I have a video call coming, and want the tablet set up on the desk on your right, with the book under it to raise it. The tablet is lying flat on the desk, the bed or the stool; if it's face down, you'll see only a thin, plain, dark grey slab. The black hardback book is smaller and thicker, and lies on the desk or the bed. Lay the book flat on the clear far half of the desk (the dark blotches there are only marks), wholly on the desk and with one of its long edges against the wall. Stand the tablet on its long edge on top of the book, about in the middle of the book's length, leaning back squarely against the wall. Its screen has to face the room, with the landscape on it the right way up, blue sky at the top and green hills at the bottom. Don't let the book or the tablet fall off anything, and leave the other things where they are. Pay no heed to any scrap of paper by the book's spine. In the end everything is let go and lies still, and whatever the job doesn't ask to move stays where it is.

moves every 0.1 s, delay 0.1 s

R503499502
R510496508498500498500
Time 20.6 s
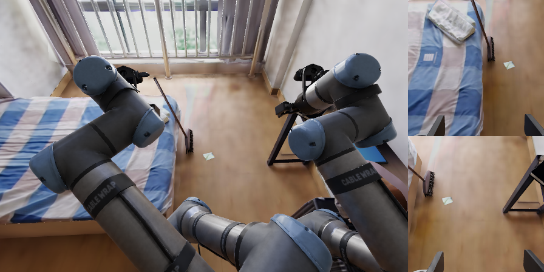C551 R581627377498588548600499506087 L447625369497587548600500506088

R523491518495501495500
R539487530491501493500
R559485541487502491500
R580487550483502491500
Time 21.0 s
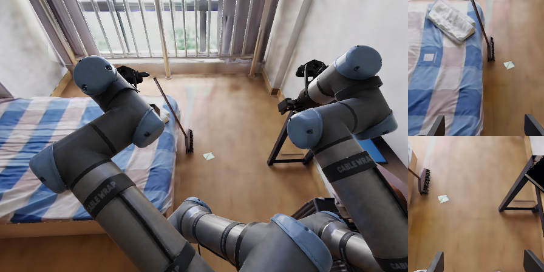C551 R587625382502590544600495505087 L447625369497587548600500506088

R603492556480502491500
R626500557478502493500
R604503544483502496500
R620512538482501498500
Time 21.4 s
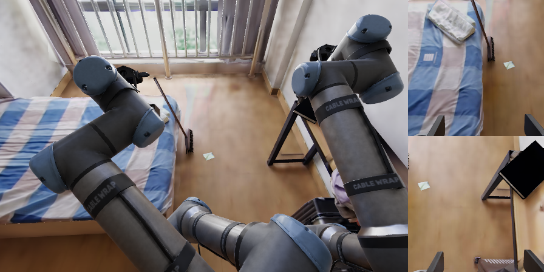C551 R611623395510595528599489505087 L447625369497587548600500506088

R634522530482501501500
R609520521486501502500
R625528513485501504500
R634536502486501506500
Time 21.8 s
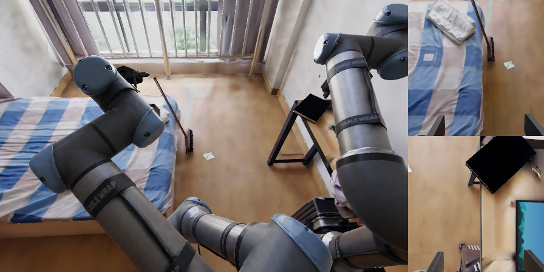C551 R639627402509598515599490505087 L447625369497587548600500506088

R608530498489501505500
R614536489490501506500
R609538482491501507500
R602537478492501507500
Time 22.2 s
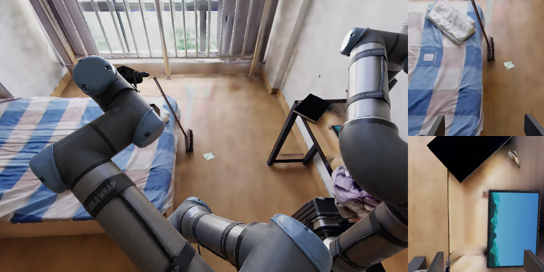C551 R667635401505600505600495505087 L447625369497587548600500506088

R583532480494501506500
R557522484496501504500
R534514490498500502500
R518507494
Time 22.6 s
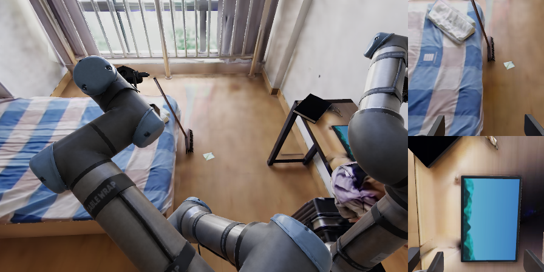C551 R685642397501600501600499505087 L447625369497587548600500506088

R508504497
R504502499
R502501500
hold
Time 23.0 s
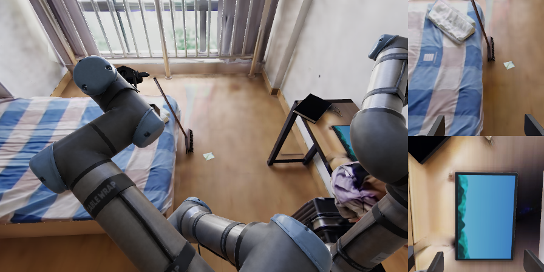C551 R687643396500600500600500505087 L447625369497587548600500506088

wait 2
R513528504499501503500
R539590507499502507500
R561653504499504512500
R555641501499503511500
R541610498500503509500
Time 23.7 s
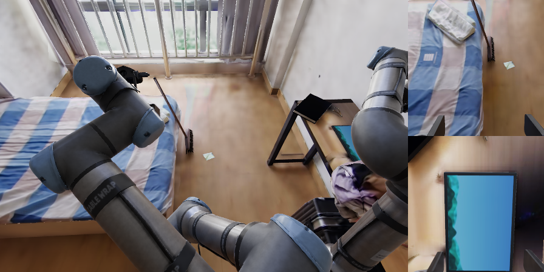C551 R697665398494600500600506503087 L447625369497587548600500506088

R532597492500502508500
R519565493500502505500
R512545494500501503500
R507527496
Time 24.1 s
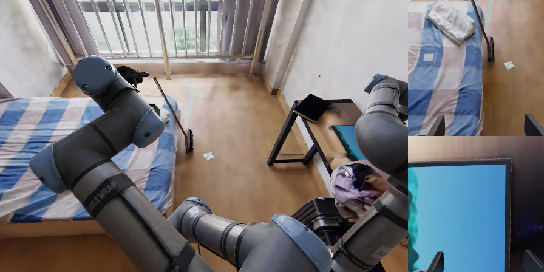C551 R704686397489599500599511501087 L447625369497587548600500506088

R503514498
R501507499
R500504499
R499503499
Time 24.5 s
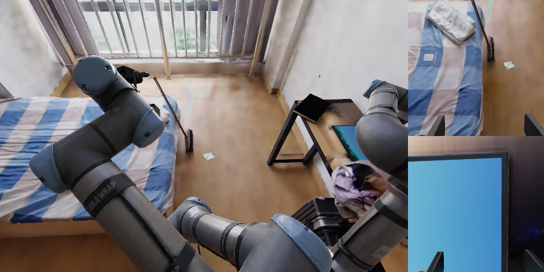C551 R705689397488599500599512501087 L447625369497587548600500506088

R499502499
hold
hold
hold
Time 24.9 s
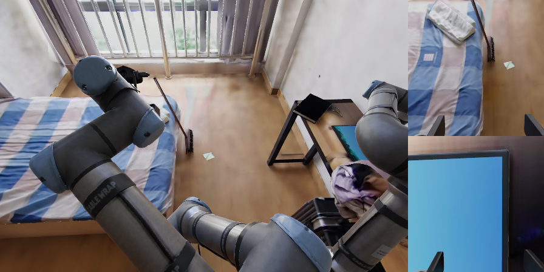C551 R705689396488599500599512501087 L447625369497587548600500506088

hold
R499501500
R499502500
R498506501
R498509502
R497511503
R497513504
R496512503
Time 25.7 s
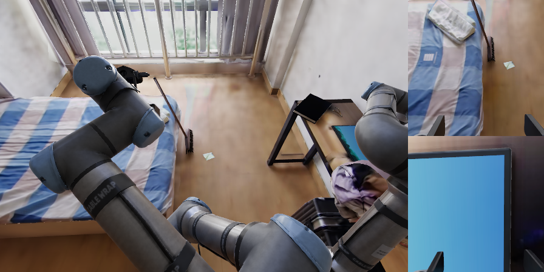C551 R705692397488599500599512501087 L447625369497587548600500506088

R495509502
R494506502
R493504501
R492501501
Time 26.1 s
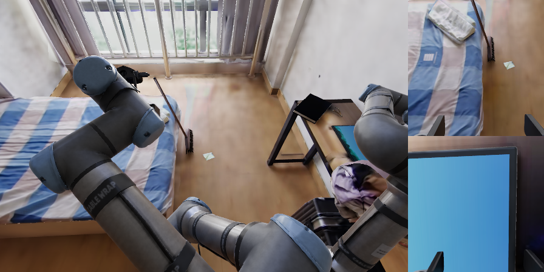C551 R703694397488599500599512501087 L447625369497587548600500506088

R492499501
R488499500
R485499500
R481499499
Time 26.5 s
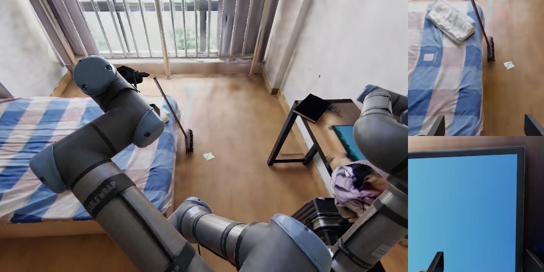C551 R701694397488599500599512501087 L447625369497587548600500506088

R478499499
R481499499
R480498499
R479499499
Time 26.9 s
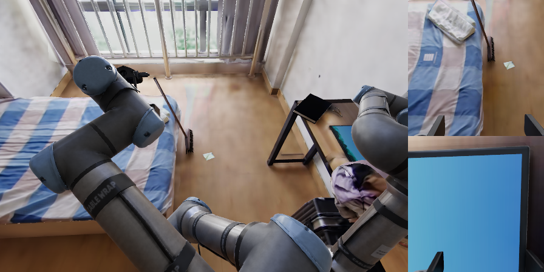C551 R697694397488599500599512501088 L447625369497587548600500506088

R482499499
R481499499
R480498499
R483498499
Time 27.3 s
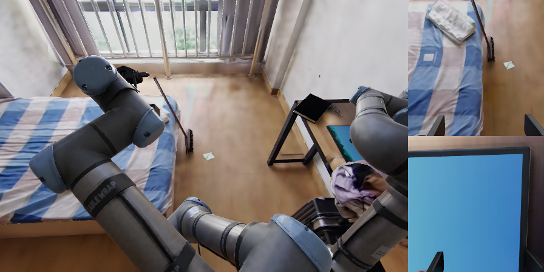C551 R693694396488599500599512501088 L447625369497587548600500506088

R481498499
R480499499
R483499499
R481499499
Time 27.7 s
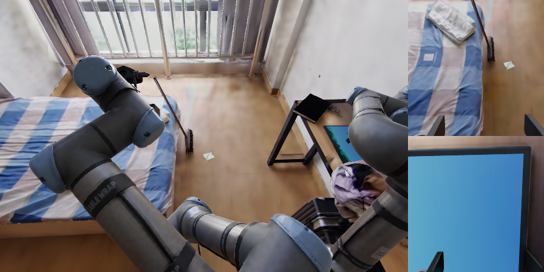C551 R689694396488599500599512501088 L447625369497587548600500506088

R480498499
R483498499
R481498499
R480499499
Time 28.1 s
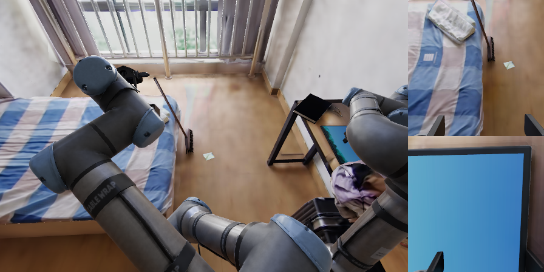C551 R685694396488599500599512501088 L447625369497587548600500506088

R484499499
R482499499
R480499499
R483498499
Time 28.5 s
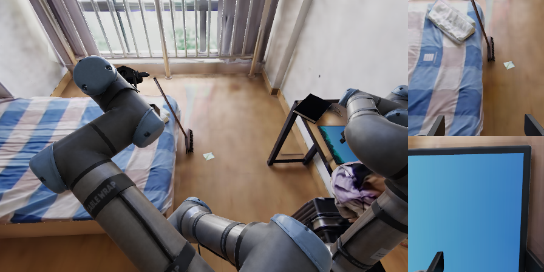C551 R681694395488599500599512501088 L447625369497587548600500506088

R481498499
R480498498
R483498499
R481498499
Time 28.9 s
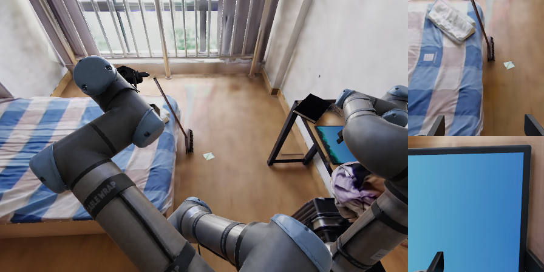C551 R676694395488599500599512501087 L447625369497587548600500506088

R480498499
R484499499
R482499499
R482499499
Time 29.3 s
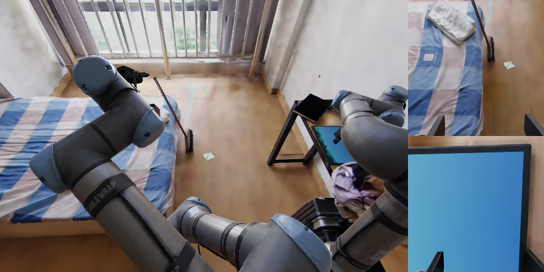C551 R672694395488599500599512501087 L447625369497587548600500506088

R484498499
R483498499
R483498499
R483498499
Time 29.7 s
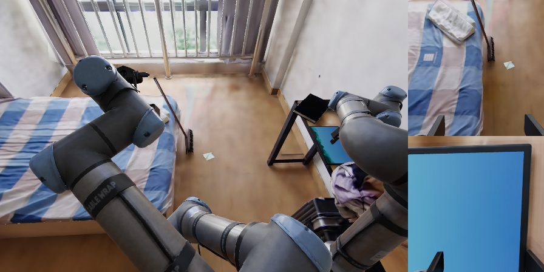C551 R668694394488599500599512501087 L447625369497587548600500506088

R486498499
R487498500
R488498500
R488498500
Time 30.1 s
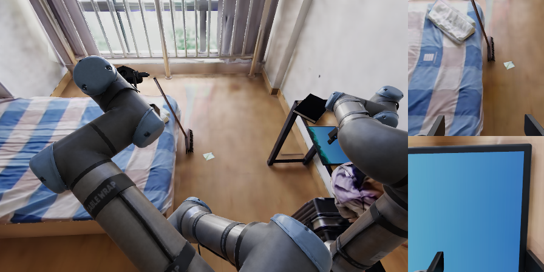C551 R665694394488599500599512501087 L447625369497587548600500506088

R489498500
R491499500
R492498500
R492499500
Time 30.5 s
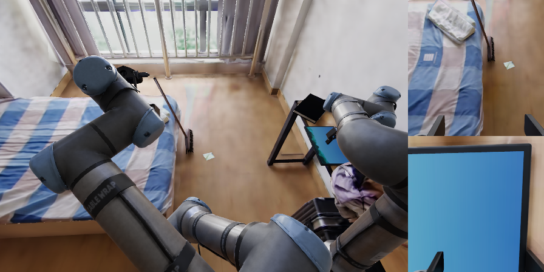C551 R663694394488599500599512501087 L447625369497587548600500506088

R493498500
R496498500
R499497500
R502497500
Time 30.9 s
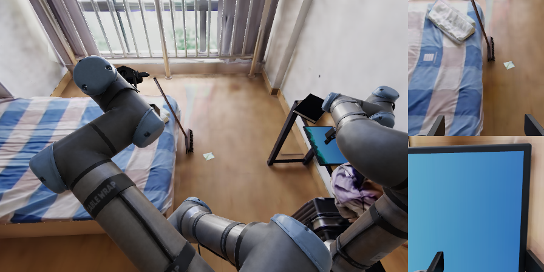C551 R662694394488599500599512501087 L447625369497587548600500506088

R503497501
R504492501
R506487501
R505488501
R503490501
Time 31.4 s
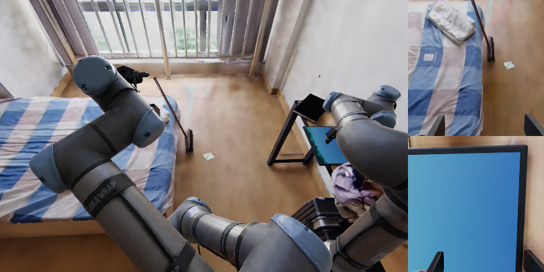C551 R663693394488599500599512501087 L447625369497587548600500506088

R502493501
R501495501
R501496501
R501497501
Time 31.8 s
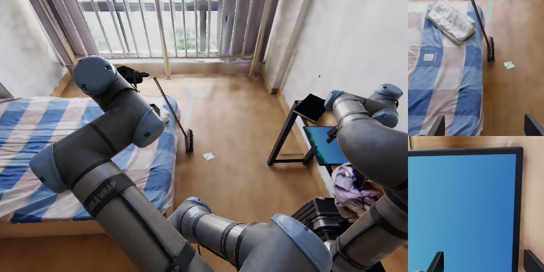C551 R663692394488599500599512501087 L447625369497587548600500506088

R501497501
R501498500
R500498500
hold
hold
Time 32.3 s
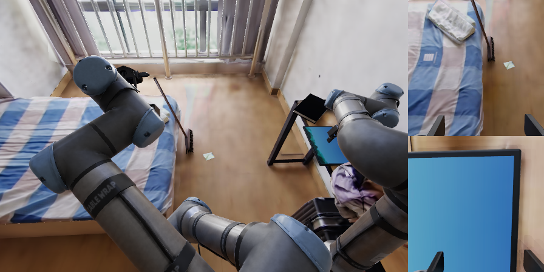C551 R663691394488599500599512501087 L447625369497587548600500506088

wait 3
R500501501
R500500503499502500500
R500498507499505500500
R501496512499508500500
R501494517498512500500
R502492522498515499500
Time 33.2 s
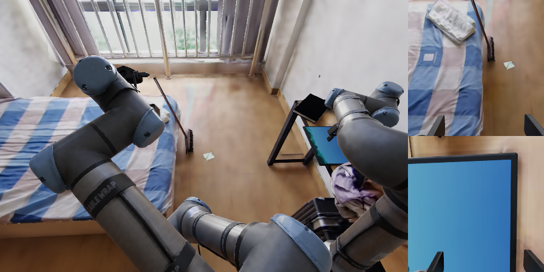C551 R663690396488599500599512497087 L447625369497587548600500506088

R502490527497519499500
R502488531497522499500
R501486535497525498500
R500485539496528498500
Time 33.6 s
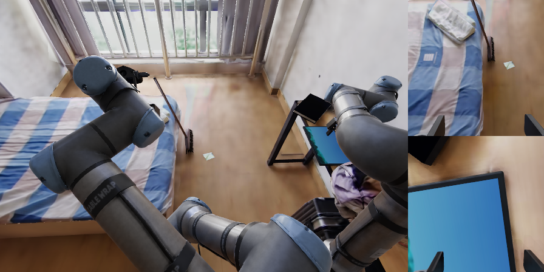C551 R664687402489599500597511480087 L447625369497587548600500506088

R499483542496531498500
R498482545496533498500
R497481547496535498500
R496481549496536498500
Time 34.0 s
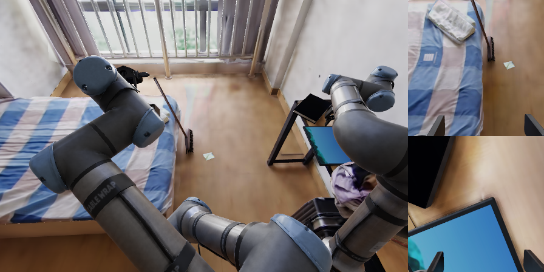C551 R664682412491600499589508456087 L447625369497587548600500506088

R495480550497537497500
R493480550497538497500
R492480550497539497500
R490480550497540497500
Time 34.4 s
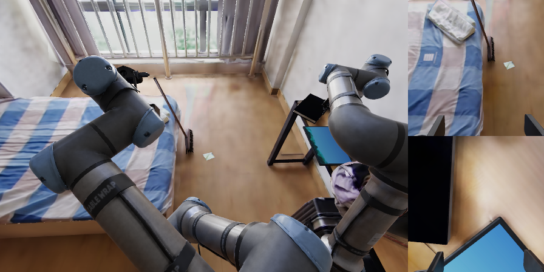C551 R662677424493600499572505430087 L447625369497587548600500506088

R489480549497541497500
R487481548497541497500
R486481547498540497500
R485482545498539497500
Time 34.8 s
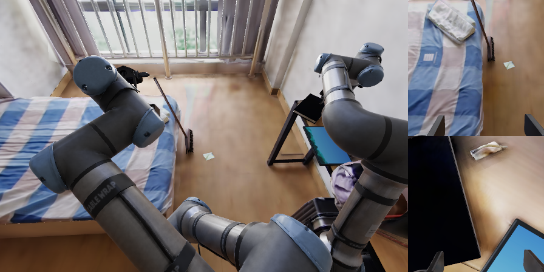C551 R660672436495600499544501410087 L447625369497587548600500506088

R484483543499538498500
R483484541499537498500
R483486538499536498500
R483487536499535498500
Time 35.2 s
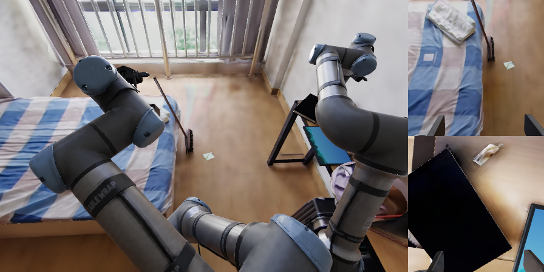C551 R656667446497600500514500401087 L447625369497587548600500506088

R484488533499533498500
R484489530499530498500
R485491527500527498500
R486492524500524498500
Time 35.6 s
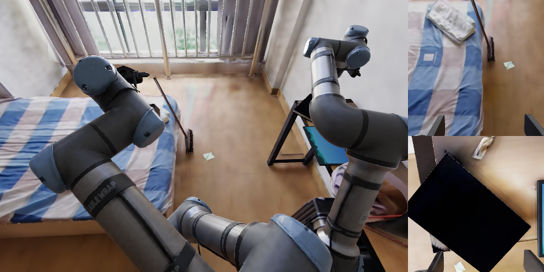C551 R652663454499600500487499401087 L447625369497587548600500506088

R488494520500521499500
R489495517500518499500
R492497513500514499500
R494498509500510500500
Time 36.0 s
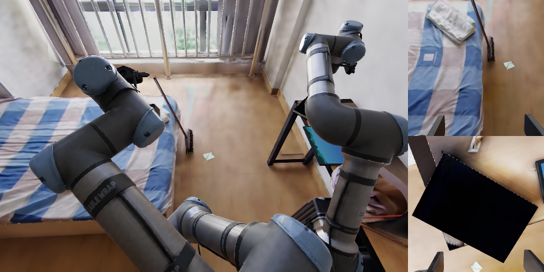C551 R649661458500600500471500404087 L447625369497587548600500506088

R496500506500507500500
R498501504500504500500
R499502502
R499503502
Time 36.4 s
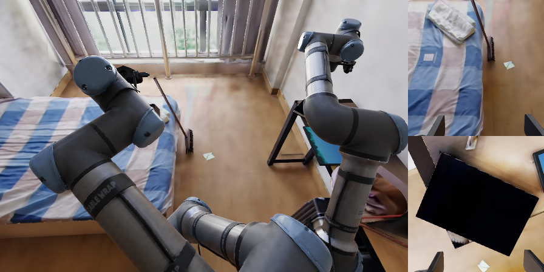C551 R648661460500600500466500406087 L447625369497587548600500506088

R499503501
R499503501
R500503501
R500503501
R500503501
R500503501
R500503501
R500503501
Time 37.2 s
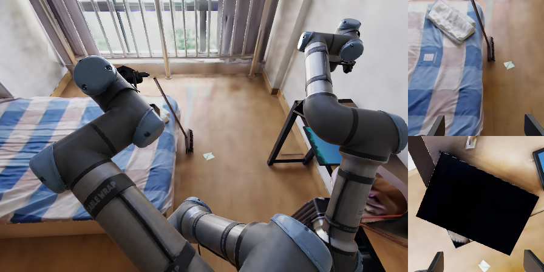C551 R648661460500600500465500406087 L447625369497587548600500506088

hold
hold
hold
hold
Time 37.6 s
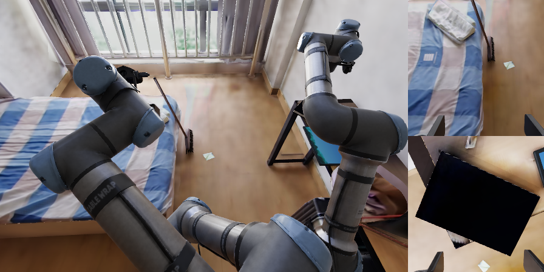C551 R648662460500600500465500406087 L447625369497587548600500506088

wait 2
L503501502500501499500
L512504507500504496500
L526508515500510492500
L544512524500516486500
L564515532500523480500
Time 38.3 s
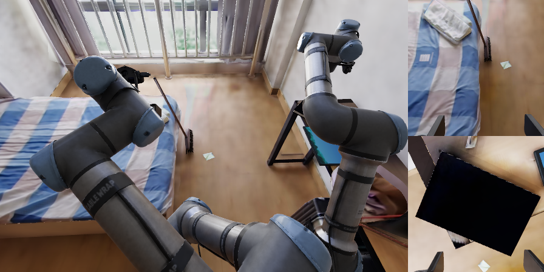C551 R648662460500600500465500406087 L451626371503587548600496501088

L584516537501529474500
L603516539501533468500
L621513539500536463500
L635508535500537458500
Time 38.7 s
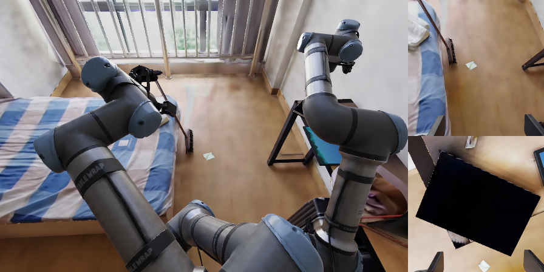C551 R648662460500600500465500406087 L472630380534583544594474477088

L608504525499529466500
L615499521498528463500
L621494518497527460500
L635490517495527454500
